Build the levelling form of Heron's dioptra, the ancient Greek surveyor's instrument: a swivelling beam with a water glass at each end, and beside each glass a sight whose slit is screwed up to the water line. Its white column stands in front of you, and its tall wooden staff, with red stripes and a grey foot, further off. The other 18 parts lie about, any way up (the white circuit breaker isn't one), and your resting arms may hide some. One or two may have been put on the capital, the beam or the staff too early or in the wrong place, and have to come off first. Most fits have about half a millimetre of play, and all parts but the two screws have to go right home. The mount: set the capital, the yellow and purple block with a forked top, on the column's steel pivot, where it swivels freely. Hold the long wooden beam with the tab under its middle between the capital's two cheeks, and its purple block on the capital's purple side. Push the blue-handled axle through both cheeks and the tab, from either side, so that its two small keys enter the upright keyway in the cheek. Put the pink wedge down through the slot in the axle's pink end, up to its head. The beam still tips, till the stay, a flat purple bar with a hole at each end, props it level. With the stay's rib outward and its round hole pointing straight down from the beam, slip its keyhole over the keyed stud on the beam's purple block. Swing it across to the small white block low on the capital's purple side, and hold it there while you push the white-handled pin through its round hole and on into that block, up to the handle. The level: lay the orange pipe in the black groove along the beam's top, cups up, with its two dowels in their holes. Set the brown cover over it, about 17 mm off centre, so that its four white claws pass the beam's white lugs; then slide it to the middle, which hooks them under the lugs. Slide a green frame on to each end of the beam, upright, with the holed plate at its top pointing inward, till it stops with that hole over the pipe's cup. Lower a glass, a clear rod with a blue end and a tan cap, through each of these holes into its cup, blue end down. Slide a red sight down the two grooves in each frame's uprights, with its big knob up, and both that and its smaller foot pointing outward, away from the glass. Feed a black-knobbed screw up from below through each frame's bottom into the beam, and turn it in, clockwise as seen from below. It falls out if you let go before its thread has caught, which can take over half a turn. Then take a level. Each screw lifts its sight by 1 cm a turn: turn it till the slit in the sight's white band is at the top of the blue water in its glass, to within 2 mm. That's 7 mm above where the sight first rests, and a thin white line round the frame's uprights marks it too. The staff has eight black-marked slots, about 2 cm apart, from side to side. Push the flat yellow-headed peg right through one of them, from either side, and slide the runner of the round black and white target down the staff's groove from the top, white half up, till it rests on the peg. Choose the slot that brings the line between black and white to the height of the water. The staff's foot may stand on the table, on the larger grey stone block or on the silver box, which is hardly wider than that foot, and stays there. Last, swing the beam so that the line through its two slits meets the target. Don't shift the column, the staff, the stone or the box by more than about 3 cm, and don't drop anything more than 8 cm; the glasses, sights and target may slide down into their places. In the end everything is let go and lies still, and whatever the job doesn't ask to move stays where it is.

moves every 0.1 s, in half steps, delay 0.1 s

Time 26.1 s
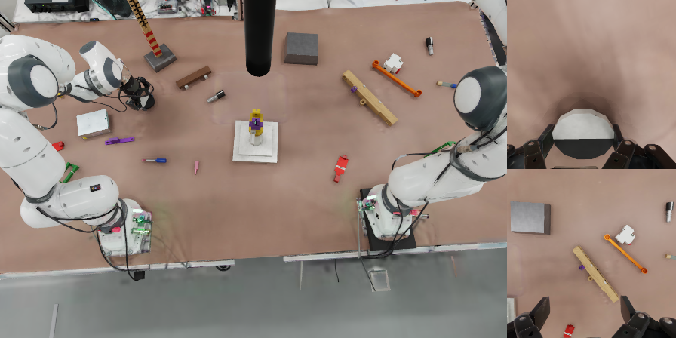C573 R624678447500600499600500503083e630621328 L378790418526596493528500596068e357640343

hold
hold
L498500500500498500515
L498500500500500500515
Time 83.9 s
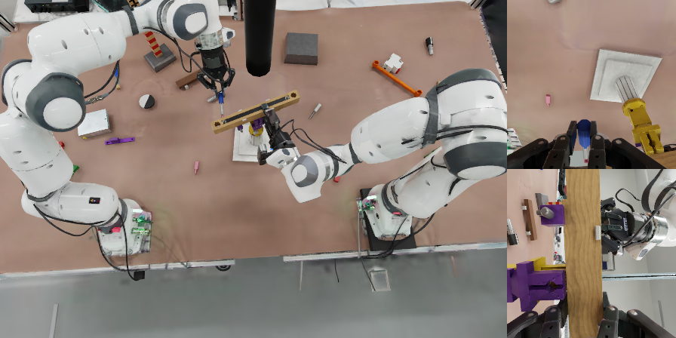C573 R508720375459499591501400500038e605623312 L471725390510589455599497516017e385636336

L591542574490456503490
L570546559492464501490
L541548549494472502490
L524548538494478502490
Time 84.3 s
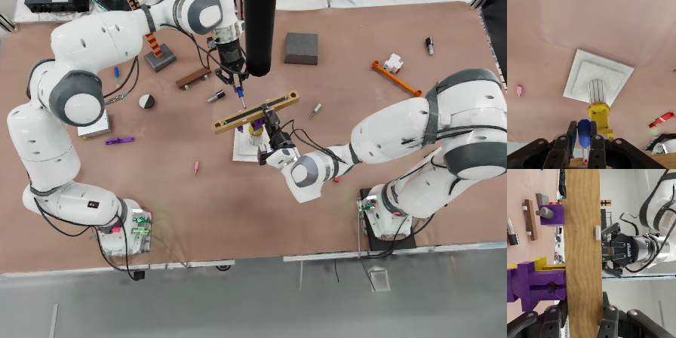C573 R508720375459500591500400500038e605623312 L486724395517588455594498533017e391642342

L512546533494482502490
L508546531494484502490
L508546531494486502490
L508546531494486502490
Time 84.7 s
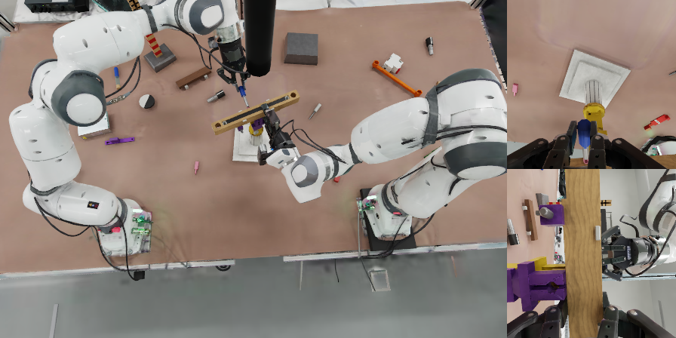C573 R508720375459500591500400500038e605623312 L488724396518588456594498535017e392643342

L508546531494486502490
L506546530494486502490
L504544528494490502490
L496540524494494502490
L493530520
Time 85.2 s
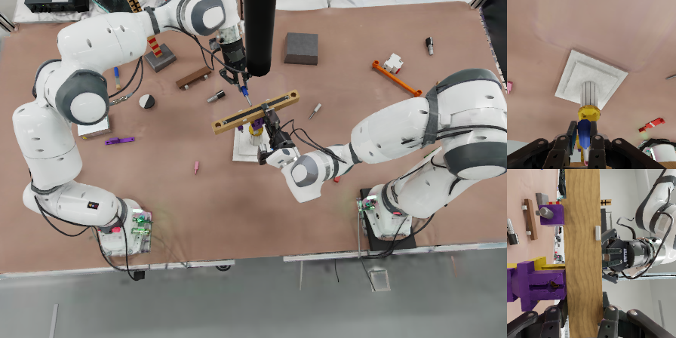C573 R508720375460500591500400500038e605623312 L490727397520587455592499540017e392645344

L489520515
L489510509
L492500501
L494492498
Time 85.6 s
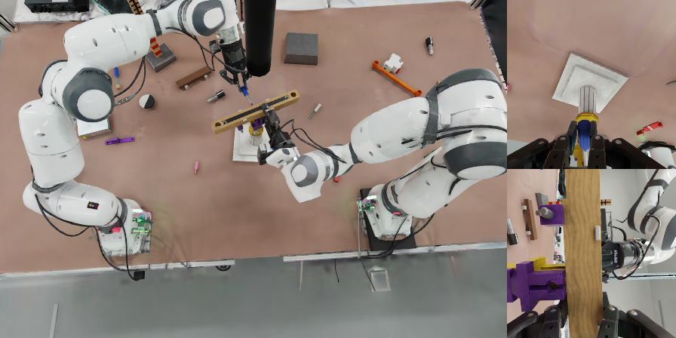C573 R508720376460499591501400500038e605623312 L489731400521586453591500542016e393648347

L494490498
L492492497
L488496497
L486498497
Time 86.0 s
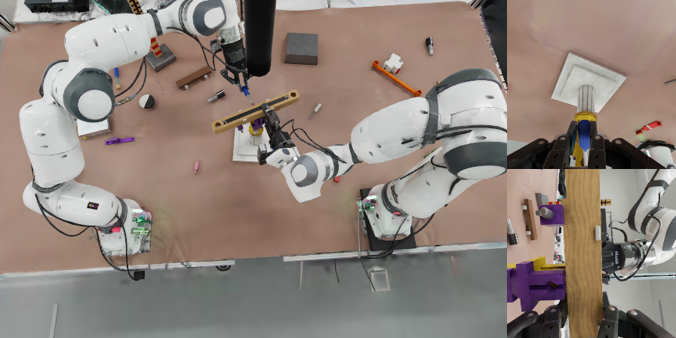C573 R508720376460499591501400500038e605623312 L490730400522586454591499541016e393648347

L486498497
L488498495
L490500493
L492502493
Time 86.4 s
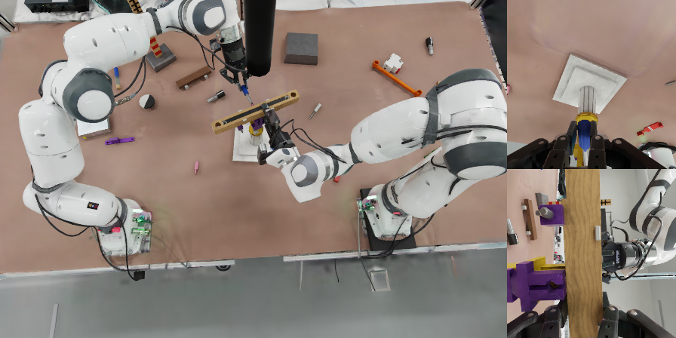C573 R508720376460499591501400500038e605623312 L489730400521587454591500541016e393648346

L494504496
L494504496
L496502498
hold
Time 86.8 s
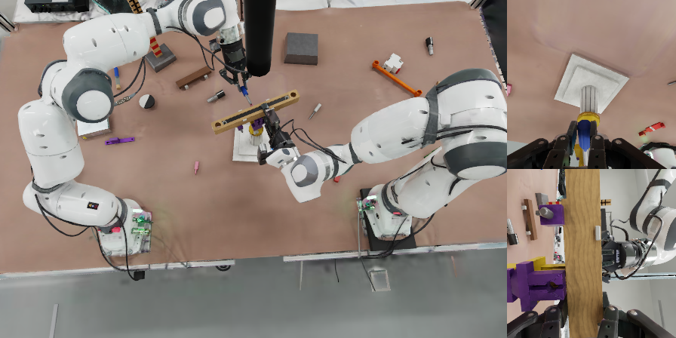C573 R508720375460499591501400500038e605623312 L489730399520587454591501541016e393647346

hold
hold
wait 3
L502500502506498500490
L500502502512498505490
